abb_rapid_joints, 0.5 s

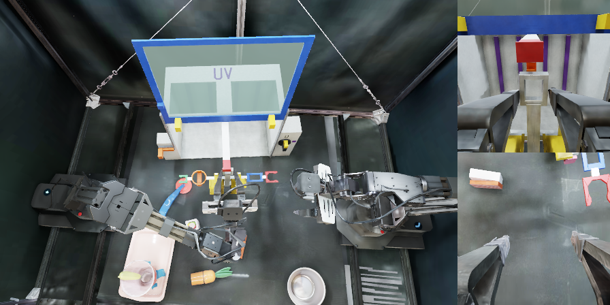R joints -2 -40 44 1 49 0, 2 -192 225, 0 58 -82, 100 -1 -1, 61. L joints -17 39 -16 81 111 -114, 63 8 236, 100 9 2, 9 -100 -1, 30. Camera -192 -4 1000, 39 2 -92, 6 -100 1
T_ROB_R: MoveAbsJ [-1.6,-39.5,44.2,0.7,49.2,-0.2], vmax, fine, tool0;
T_ROB_R: g_MoveTo 61.1;
T_ROB_L: MoveAbsJ [-17.3,39.5,-16.0,81.0,111.2,-113.9], vmax, fine, tool0;
T_ROB_L: g_MoveTo 29.8;

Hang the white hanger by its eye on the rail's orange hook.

T_ROB_R: MoveAbsJ [-1.4,-38.9,45.1,0.4,47.8,-0.2], vmax, fine, tool0;
T_ROB_R: g_MoveTo 62.2;
T_ROB_L: MoveAbsJ [-16.9,37.6,-15.4,81.5,110.7,-113.6], vmax, fine, tool0;
T_ROB_L: g_MoveTo 0.0;
